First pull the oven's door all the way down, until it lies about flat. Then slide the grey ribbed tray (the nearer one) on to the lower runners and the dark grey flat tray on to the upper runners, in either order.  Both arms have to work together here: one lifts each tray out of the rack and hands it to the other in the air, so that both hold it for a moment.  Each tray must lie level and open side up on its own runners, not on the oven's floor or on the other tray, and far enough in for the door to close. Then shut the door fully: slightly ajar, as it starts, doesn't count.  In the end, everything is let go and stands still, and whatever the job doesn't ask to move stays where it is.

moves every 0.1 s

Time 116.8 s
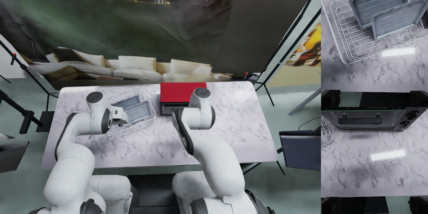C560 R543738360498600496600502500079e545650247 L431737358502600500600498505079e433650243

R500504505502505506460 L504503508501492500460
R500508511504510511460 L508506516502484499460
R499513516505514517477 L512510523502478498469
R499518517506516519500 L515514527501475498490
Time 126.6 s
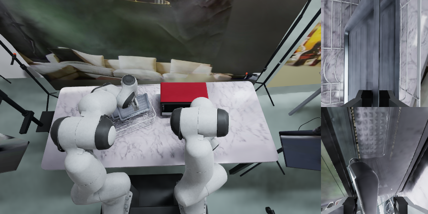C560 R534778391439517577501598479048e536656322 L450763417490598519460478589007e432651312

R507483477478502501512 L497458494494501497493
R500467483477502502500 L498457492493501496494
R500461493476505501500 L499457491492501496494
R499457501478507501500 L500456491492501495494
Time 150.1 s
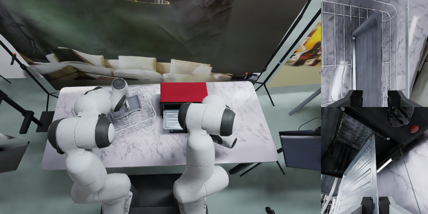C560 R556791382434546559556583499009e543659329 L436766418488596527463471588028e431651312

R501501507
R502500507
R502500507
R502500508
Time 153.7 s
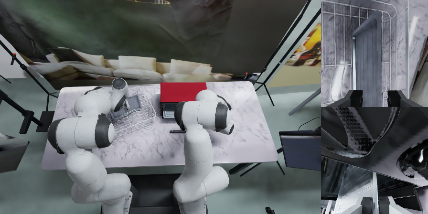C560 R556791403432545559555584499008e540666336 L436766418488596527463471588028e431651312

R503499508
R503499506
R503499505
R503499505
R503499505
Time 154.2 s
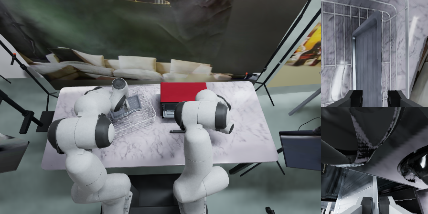C560 R556791404433545559555584499008e540666336 L436766418488596527463471588028e431651312

R503499504
R503499503
R502499501
hold
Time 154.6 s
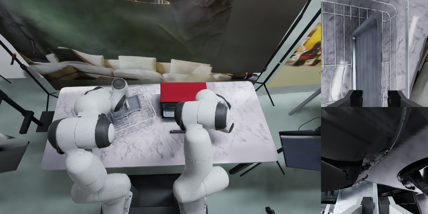C560 R556791405433546559556583498008e540666336 L436766418488596527463471588028e431651312

hold
hold
R501499499500501500528 L498509505499498500500
R500499499500501500528 L496517511498497500500
R500497487500500500525 L495524514
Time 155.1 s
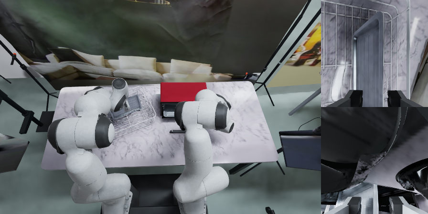C560 R557791405434546559555583498034e540666336 L435767418487596526461471588028e431651313

R499495474 L495530516
R497495459 L495530516
R496493447 L497527516
R495490451 L499520515
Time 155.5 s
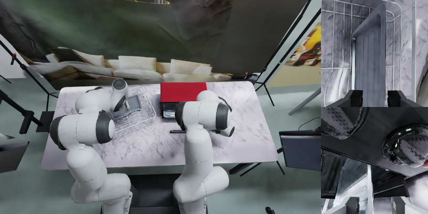C560 R557793398435547559555583495037e540665335 L434773419487596523460473588028e430654317

R483487458503497492500 L500514513
R471487468504495485500 L501510511
R458488477504493478463 L501508510
R448488485505493475463 L501508510
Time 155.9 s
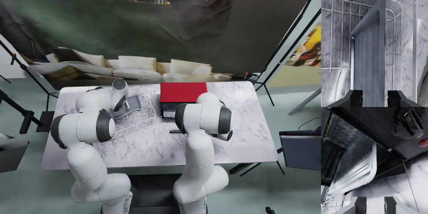C560 R553793392441555559567574498010e539659328 L434774420487596523460473588028e430654318

R442489490505493475480 L501508509
R442491491504492474500 L501508509
R449493495504493476500 L501508509502501499472
R456495498504493478500 L501508509502501499472
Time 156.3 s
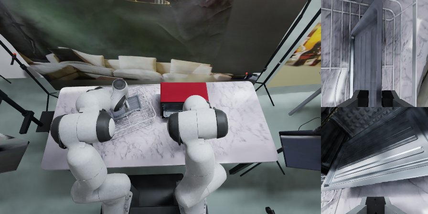C560 R536792392454567559584554504000e532654320 L434773421487596524460473588011e430655318

R471495510503494485500 L501508509502501499485
R483496522502496491500 L501510507501501499493
R496496534502497495500 L501510507501501499493
R503499540501499496500 L501509507501501499493
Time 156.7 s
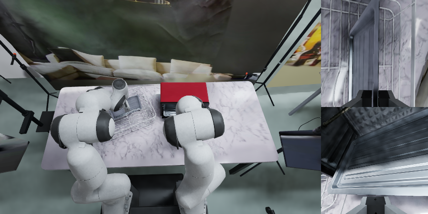C560 R530789398457568560588547509000e528655319 L434773421487596524460473587008e430655318

R505504541500499497500 L500501509
R505509542498498497500 L499492511
R504511529497497497500 L498478515
R504512517497497497500 L496465517
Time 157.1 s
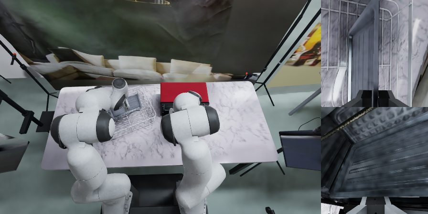C560 R530788409458567561588547508000e526657323 L433771422486596524460472587008e430654318

R503511505497497497500 L496461516
R503509499497497497500 L497454513499501498493
R503507497497497498500 L497452510497501497493
R503507497497497498500 L499453508495501496493
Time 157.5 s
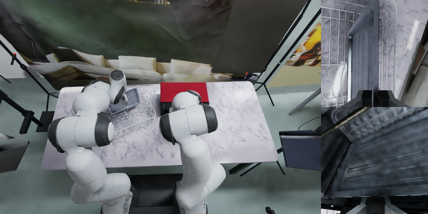C560 R530789411459568561588547508000e525659324 L432758426486596523459473587008e430652313

R503507497498497498500 L501452505492501494493
R503507497498497497500 L504452503490501492493
R503507497498497497500 L505455502490501492493
R505503483498497497500 L510466500489501491493
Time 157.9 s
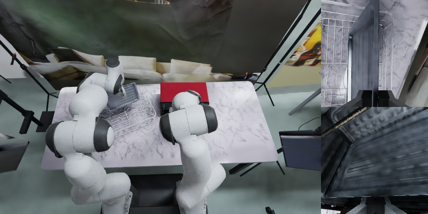C560 R530789411459568561588547508000e525659324 L432744425489599513457483589008e431649308

R508499469498497497500 L514476498487501490493
R510495457498497497500 L518485496487501489493
R514481453497494501534 L522492496485501488493
R516464456498490505534 L524497496484501487493
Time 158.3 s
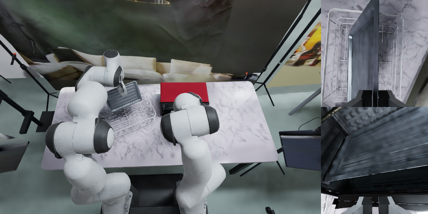C560 R533791403459571557589546507018e527657322 L435738421496600499454499589007e431649308

R517455464499490507527 L524500498485501487493
R517447471500490510505 L524503501486501486493
R516445473499489512500 L525504502485501486493
R513446474498488513500 L525504502485501486493
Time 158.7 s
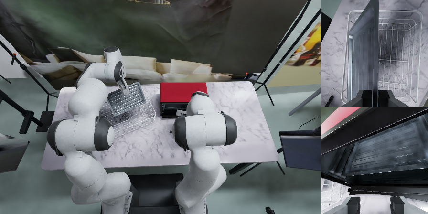C560 R540778399450570551585552513034e538650311 L441736417504599484453516587007e431650310

R513447474498487513500 L526503502485501486493
R512449473498487514500 L527503502485500485493
R512451473498487513500 L527502501485500485493
R512452472497487513500 L529503500485500485493
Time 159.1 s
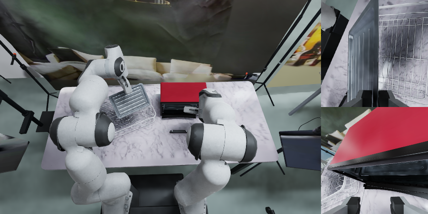C560 R546764396437565543577561519034e549646299 L447736413513594469454534582007e431653315

R512452473497487513500 L532503499485500486493
R511453474496488513500 L534503499486499486493
R512452476496488513500 L541504496487499487493
R513453477496487512500 L547506494489498489493
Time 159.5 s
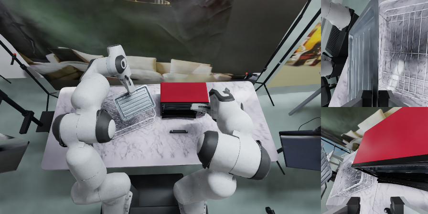C560 R551750392426558533566571524034e555644289 L454736409521587456457548576007e431655319

R514454478496487511500 L551507491490498490493
R504457482496487510500 L554507489490498490493
R494459485495487510500 L556507487490498490493
R486461488495486510500 L555507486490498490493
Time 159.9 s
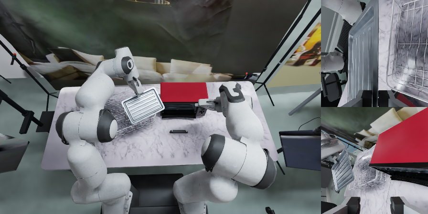C560 R553737390417550524555578528034e557644285 L467736404526582449459558571007e432656320

R487473488496489507500 L542507492493498492493
R492485488497492503500 L541508490493498492493
R495495487497494501500 L543508488492498492493
R495500486498495500500 L549509484490498491493
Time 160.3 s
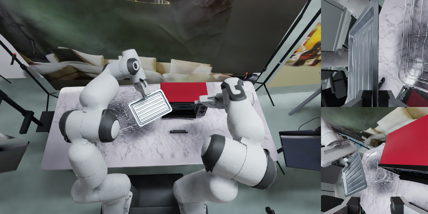C560 R551731390414547520551581529034e557644285 L478737400529577444461563567007e434657321

R496500487498495500500 L541508488492498492493
R496501487498495500500 L543509488492498492493
R496501487498495500500 L545509487491497492493
R496501487498495500500 L547508485491497491493
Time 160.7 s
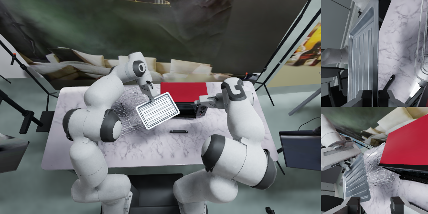C560 R551731390414547519551581529034e557644285 L488738396532572439463569562007e436657323

R496501487498496500500 L541508488492498492493
R496501487498496500500 L538508489493498492493
R497500490499497500500 L534507492493497493493
R497499490499497500500 L531506493494497493493
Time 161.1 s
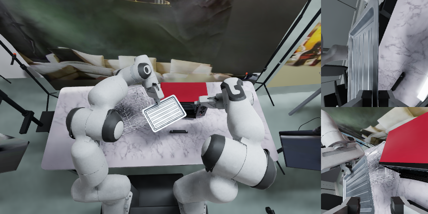C560 R551732389414547518551581529034e557644285 L497738392535568435465574558007e438658324

R497499490499497501500 L528506494494497493493
R497499491499497501500 L526506495495497494493
R497499491 L523506497495497494493
R498499491 L522506498496498494493
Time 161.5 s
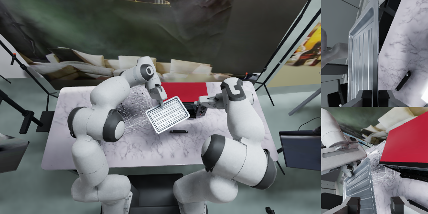C560 R551732389414547517550581529034e557644285 L501739390536565433466576555007e439659324

R498499491 L521506498496498494493
R498499491 L522506498496497494493
R498499492 L522505498496497494493
R498499492 L519505499497497494493
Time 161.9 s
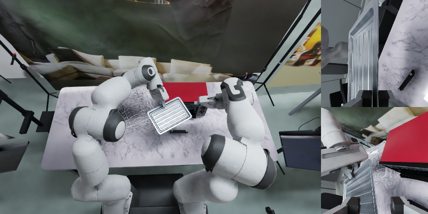C560 R551732389414547517550581529034e557644285 L504739389537563432467577554007e439659325

R498499492 L516505501497497495493
R498499492 L514505502498497495493
R498499492 L513505503498497495493
R499499493 L513505503498497495493
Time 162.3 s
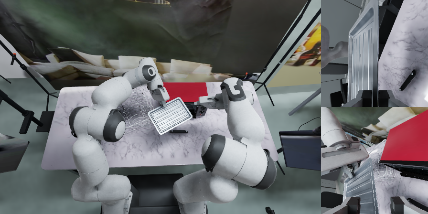C560 R550732388413547516550582529034e558644285 L505739388537563432467578554007e439659325

R499499494 L513505503498497495493
R499499496 L513505503498497495493
R499499497 L513505503498497495493
R498499497 L513505503498497495493
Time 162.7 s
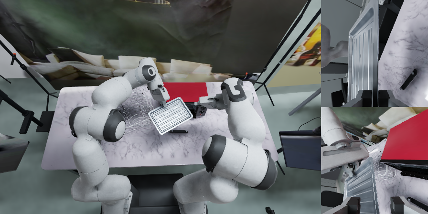C560 R551732388413547515549582530034e558644285 L506739388538562431467579553007e439660325

R498499497 L511506503498498496493
R499499497 L507506503
R499500497 L504504503
R499500497 L502501504
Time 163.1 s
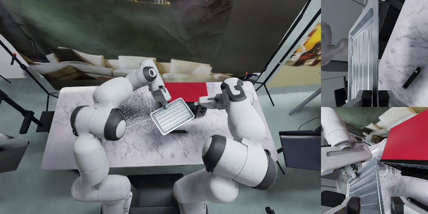C560 R550732388413547515549582529034e558644285 L508741388540560431468580550007e440661326

R499500497 L501499504
R499500497 L500498504
R499500497 L500498504
R499500497 L500498504
R499500497 L501498503
R498500498 L501498503
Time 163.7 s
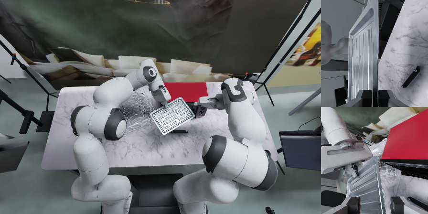C560 R550732387413547515549582530034e558644284 L508741389541560431468580550007e440661327

R499500498 L501498502
hold
hold
hold
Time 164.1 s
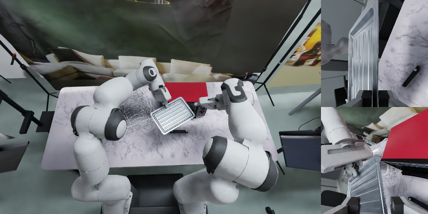C560 R550731387413547515549582530034e558644284 L508740389541560431468580551007e440661327

hold
hold
hold
hold
R499512495506500503500
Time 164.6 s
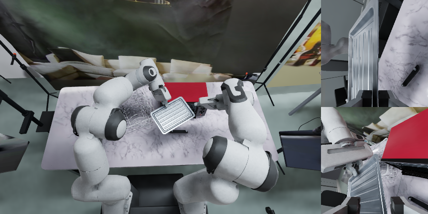C560 R550732387413547515549582530034e558644284 L508740389541560431469580551007e440661327

R498521490512500506500
R498522490513500506500
R492521492510501505500
R488517496506501503500
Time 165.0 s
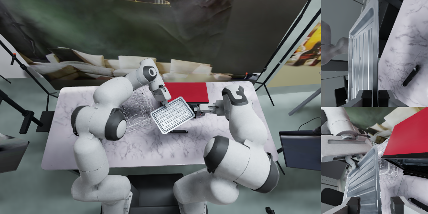C560 R549737382411542516545582537034e559644283 L508740389541560431469580551007e440661327

R488512502504501502500
R488511504504502501500
R489510505504503500500
R490510505504503500500
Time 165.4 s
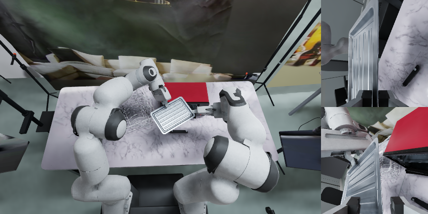C560 R546740380410541516544582537034e559644284 L508740389541560431469580551007e440661327

R491509504504503500500
R492507504504503500500
R492507504504503500500
R492506505504503500500
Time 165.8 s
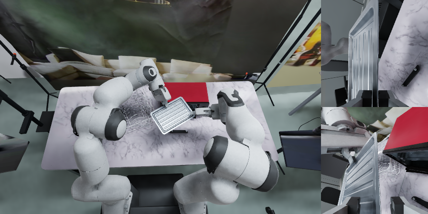C560 R544742379410541516544582537034e559644284 L508740389541560431469580551007e440661327

R493505505504503500500
R493504506504503500500
R495502506504503500500
R497501507504503501500
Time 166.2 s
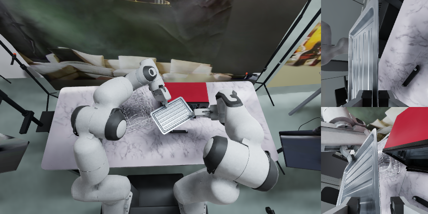C560 R543743378410541515544582537034e559644284 L508740389541560431469580551007e440661327

R498500507504503501500
R498500507504503501500
R498500507504503500500
R498500507504503500500
R498500507504503500500
R498500507504503500500
R498501506505503500500
R498502504505503501500
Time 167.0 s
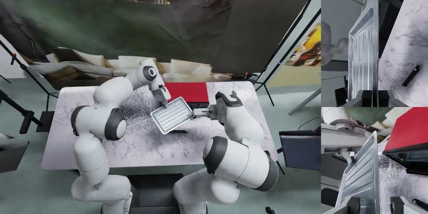C560 R542743380410540518544581538034e559644284 L508740389541560431469580551007e440661327

R499502502503502501500
hold
R501501501
R502500502
R502500502
R502500502
R502500502
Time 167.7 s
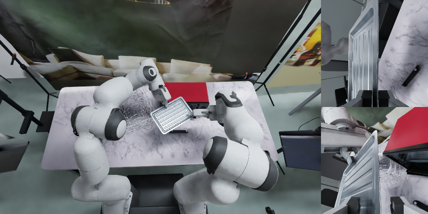C560 R542743379410540519544581538034e559644284 L508740389541560431469580551007e440661327

R502500502
R502501501
hold
hold
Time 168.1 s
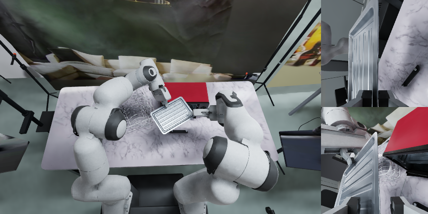C560 R542743380410539520544581539034e559644284 L508740389541560431469580551007e440661327

hold
hold
hold
hold
hold
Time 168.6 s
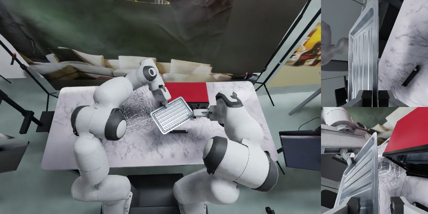C560 R542743380410539520544581539034e558644284 L508740389541560431469580551007e440661327

R500500501500500500466
R500500501500500500466
R500501501500500499482
R500501500500500499492
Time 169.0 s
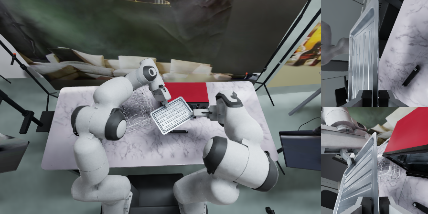C560 R542743380410539520544581539009e558644284 L508740389541560431469580551007e440661327

R500501500500500499492
R500501500500500500492
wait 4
L500500500500500500533
L500500500500500500533
L500500500500500500529
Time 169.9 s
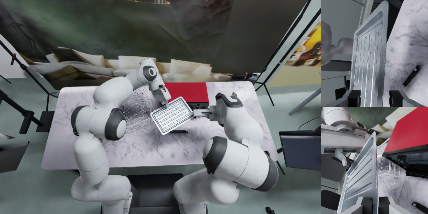C560 R542744380410539521544581539008e558644284 L508740389541560431469580551037e440661327

L500501500501500500508
hold
hold
hold
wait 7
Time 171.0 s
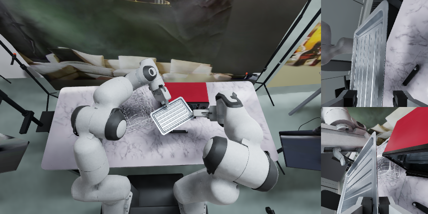C560 R542744380410539521544581539008e558644284 L508740389541560431469580552041e440661327

hold
hold
L499501498
L499501498
L499501498
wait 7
L494491508
L489483517
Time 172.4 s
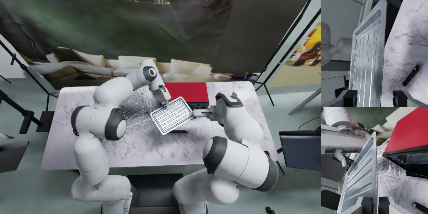C560 R542743380410539521544581539008e558644284 L508740389541560432469580552041e440661327

R506511495498507500492 L482477524
R513523490496514500492 L475472528
R517532485495519500492 L463474523
R518537480494520500492 L454479516
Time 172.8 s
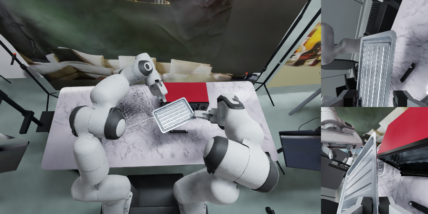C560 R545748379413539529548582531008e559644283 L502734395543560433470580552041e438661327

R514532480496517500492 L456486510
R514531480497517500492 L453488505
R514531481497517500492 L452487502499502502500
R513529482497516499492 L456487500499502502500
